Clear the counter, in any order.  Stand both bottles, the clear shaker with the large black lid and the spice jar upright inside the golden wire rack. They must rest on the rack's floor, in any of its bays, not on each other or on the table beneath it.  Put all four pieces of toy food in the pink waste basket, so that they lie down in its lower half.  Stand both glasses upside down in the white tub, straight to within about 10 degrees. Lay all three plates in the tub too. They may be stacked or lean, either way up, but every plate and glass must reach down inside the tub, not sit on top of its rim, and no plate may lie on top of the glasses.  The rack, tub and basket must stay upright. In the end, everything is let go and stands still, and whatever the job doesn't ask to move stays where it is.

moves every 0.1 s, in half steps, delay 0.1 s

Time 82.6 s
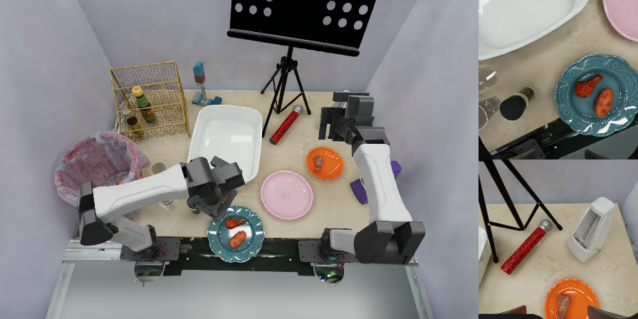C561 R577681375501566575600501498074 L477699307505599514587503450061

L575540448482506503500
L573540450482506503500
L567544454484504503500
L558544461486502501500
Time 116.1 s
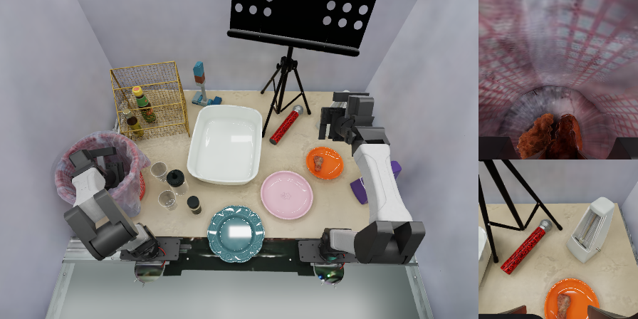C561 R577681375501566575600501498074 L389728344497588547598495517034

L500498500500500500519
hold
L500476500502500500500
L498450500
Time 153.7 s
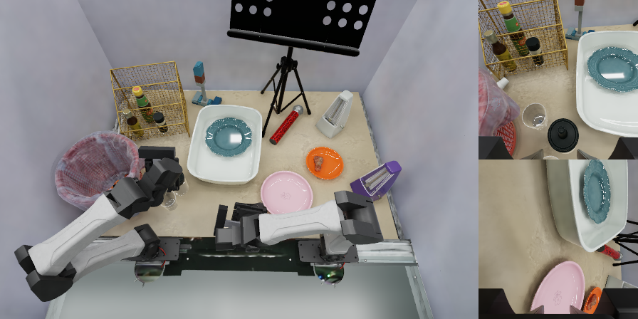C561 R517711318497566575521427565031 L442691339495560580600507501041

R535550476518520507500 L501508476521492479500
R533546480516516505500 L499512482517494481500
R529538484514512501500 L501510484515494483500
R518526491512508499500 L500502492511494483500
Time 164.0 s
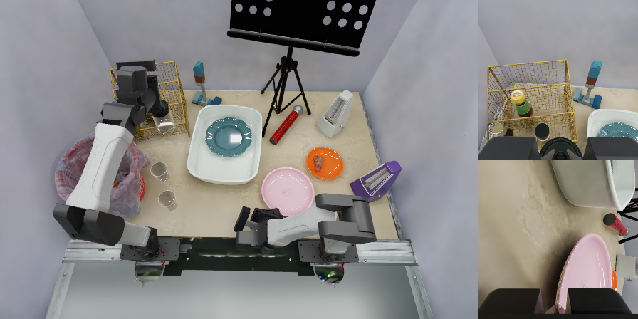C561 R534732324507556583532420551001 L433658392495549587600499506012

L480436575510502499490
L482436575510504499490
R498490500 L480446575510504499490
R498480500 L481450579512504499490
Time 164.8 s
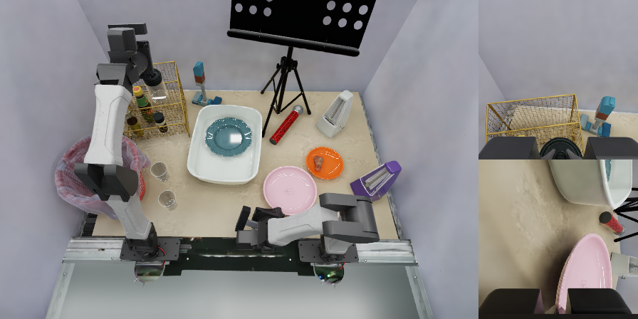C561 R535728324509556582529419552001 L426650418496547588600499505012

R484448501497500512499 L489500549506500500490
R488448499494500508499 L492500537506500500490
R490450499494498508499 L494494532510500499490
R488460499495498510499 L494488528510500499490
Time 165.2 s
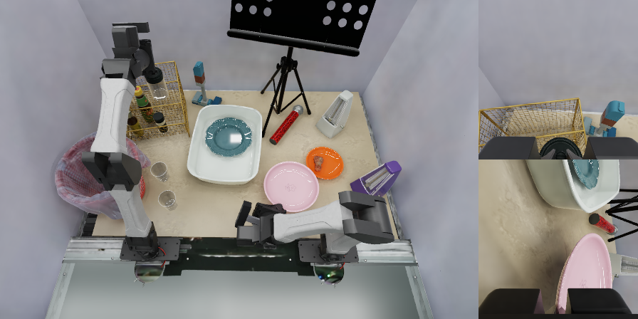C561 R535720324508557582531421552001 L425655425496548587600499505012

R490466497494498508499 L493494520508500500490
R492470496494498504499 L495506516
R490474497494500506499 L495512516
R490476499494500506499 L497516510
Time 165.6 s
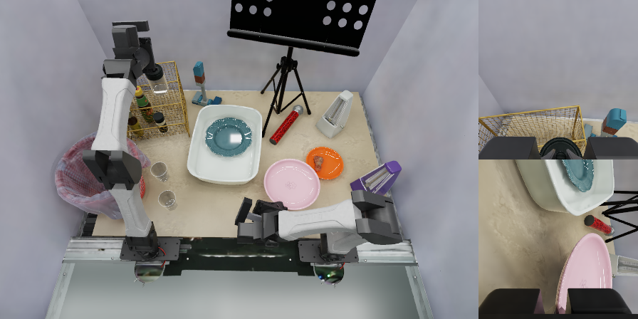C561 R535715324507558581532422553001 L424656428496545589600499505012

R492476498496500506499 L494510508500500500490
R492476498496498506499 L495504510
R492476498496498508499 L495504512
R492480498496498508499 L495506510
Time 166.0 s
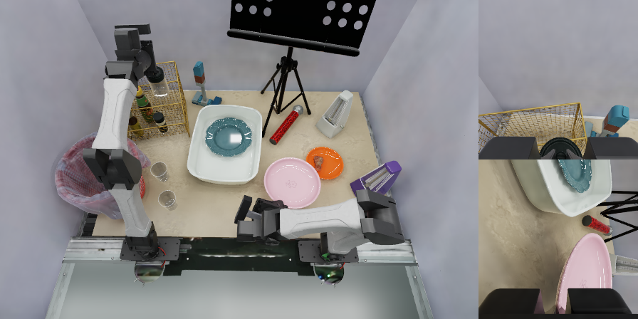C561 R534712324507559581533422554001 L424658429497546589600499504012

R492486498496500506499 L496506508
R492492496 L496500506
R494494496 L494494506
R494494496 L494494506
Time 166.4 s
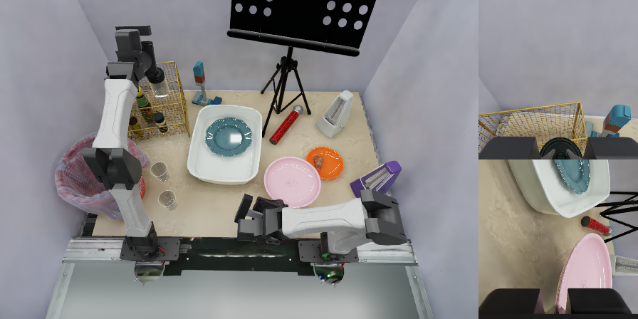C561 R534711324506559580533423554001 L424660429497547588600499504012

R494494498 L494494506
R492494498 L496494506
R492494498 L496494506
R492494496 L496494506
R492494496 L496494506
R492494498 L496494506
R492494498 L496494506
R494494496 L496496504
R494494498 L498496504
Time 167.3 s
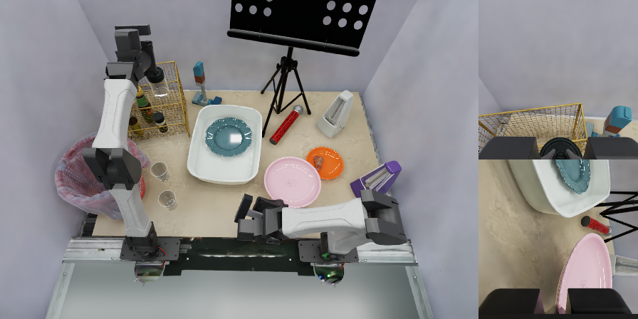C561 R534711324506559580533423554001 L424659429497546589600499504012

R492494498 L498496504
R492494496 L500496504
R494494496 L500496504
R492496498 L500496504
R492496498 L500496504
R494494496 L500496504
R494494496 L500496504
R492494498 L500496504
R492496498 L500496502
R492496496 L500494502
R494494496 L500494502
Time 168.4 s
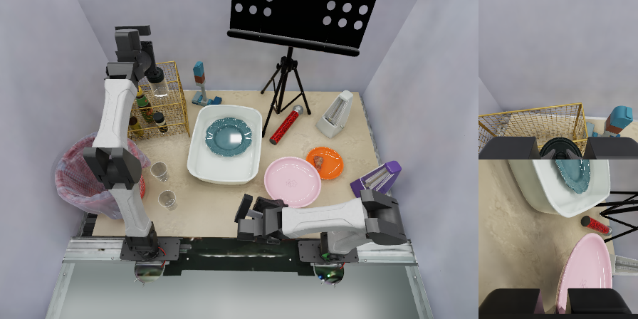C561 R534711324506559580533423554001 L424660430497546589600499505012

R494494496 L500494500
R486474505498496504499 L500494500
R479454513496492506499 L500494500
R462444534496484506499 L500494500
R453444549496478502499 L500494500
R458460542496476498499 L500494500
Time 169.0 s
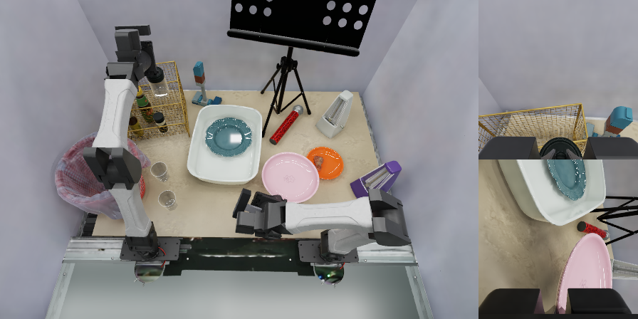C561 R531705328503560580534424555001 L424660430497546589600499505012

R458468544494470492499 L500494500
R451474551494466492499 L500494500
R451472553494468494499 L500494500
R449474555496464492499 L500494500
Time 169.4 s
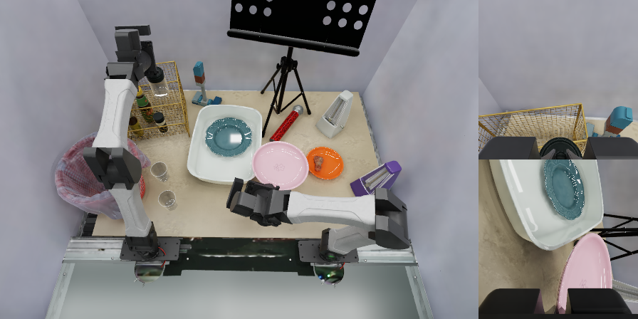C561 R525702336495561579529425560001 L424660430497546589600499505012

R443480561496462492499 L500494500
R443484561494460492499 L500494500
R442490563493458490499 L498502502
R438494564494456492499 L496510506
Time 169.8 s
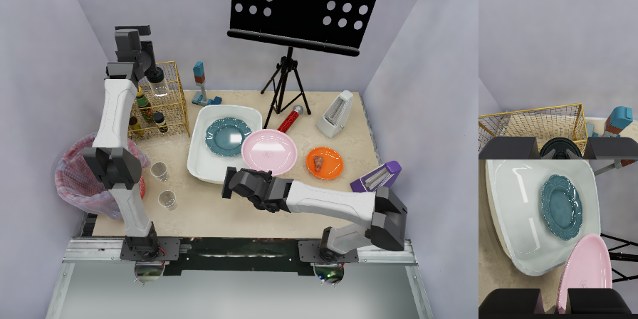C561 R518699347485562577520426564001 L424660430497546589600499504012

R435494562496458494499 L496518506498498500490
R436494564496456496499 L496534500494498500490
R434494568498456498499 L496544500492498500490
R436494566498456500499 L496548498492500500490
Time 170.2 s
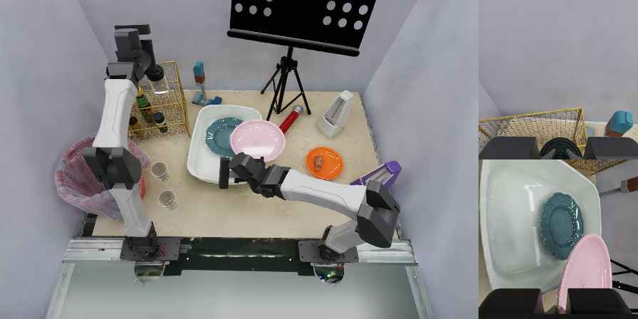C561 R512699358474564572508427568001 L424660431497544590600498505012

R434498566498456500499 L496544496494500500490
R432500568498454502499 L496540494494500500490
R432498566500456502499 L498532492
R434504566500454504499 L497528490
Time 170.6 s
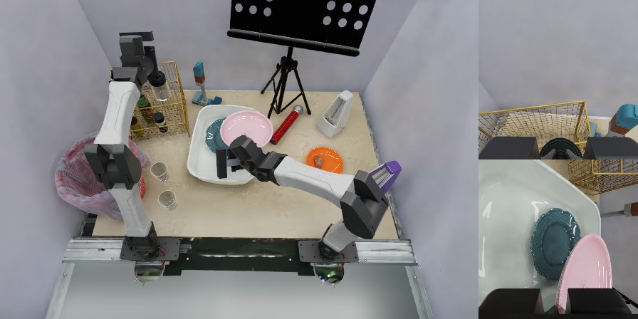C561 R505701371464566566496428569001 L423667432496547588600499505011

R432508566500454506499 L499532490
R437508556500458506499 L499528486
R444522543500464504499 L499536484498500500490
R448534537500468506499 L499546484
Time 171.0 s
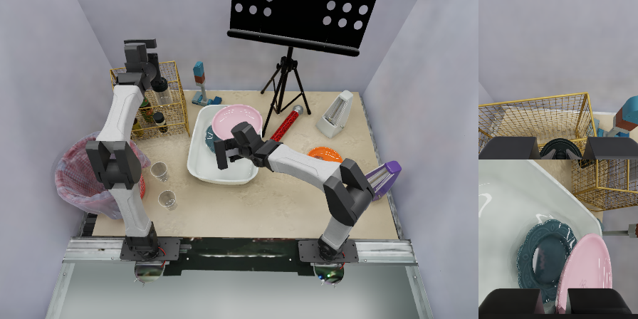C561 R500705381454567559485429569001 L423675434497549587600499505011

R455526525502474506499 L499534482
R469542512498482504499 L497544478
R474550503498488502499 L497562478492498500490
R482564499494490500499 L497578478488498501490
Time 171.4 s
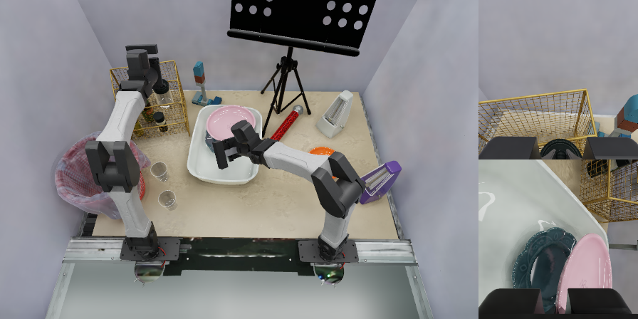C561 R495711386448566555480428567001 L424678434497543590600498504011

R491566490492492498499 L497582478484498501490
R495566488492492498499 L497592478480498501490
R496556492494494500499 L497602478478498501490
R496550494494494500499 L497610478476498501490
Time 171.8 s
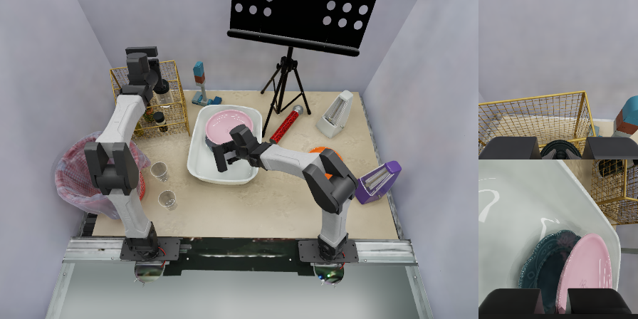C561 R495718386448567553479430568001 L424678434498540592600498503011

R496548492494494498499 L497614476472498502490
R495540490494494498499 L497612478472498502490
R495534490494494500499 L497570484484498501490
R494532492496494500499 L497536486492498500490
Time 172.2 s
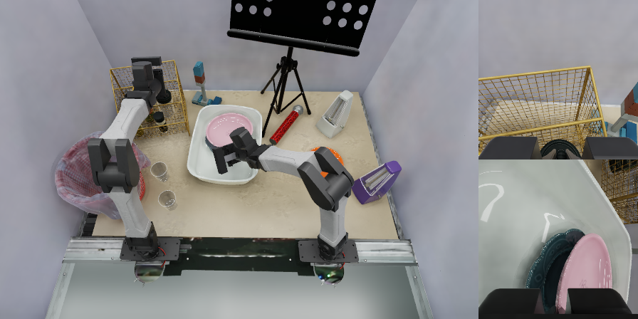C561 R495723386448568552478431569001 L424690433498547588600498503010

R494534492494496500499 L497528488
R495538490494496500499 L497530488
R495536490494496500499 L497532488
R495528490494496500499 L497528488
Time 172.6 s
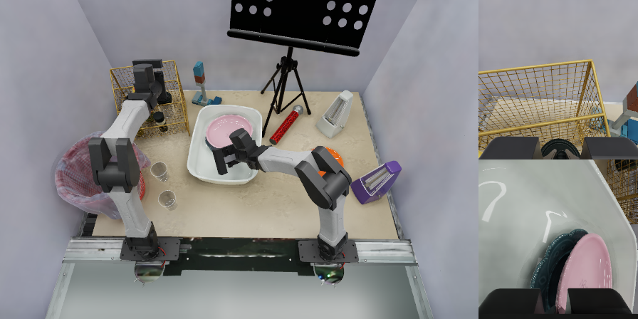C561 R494726386448569551477432569001 L424693432498548588600498503009

R495522490494496500499 L497524488
R496520492496496500499 L495522488
R496520492496496502499 L497522488
R495522490494496500499 L497520488
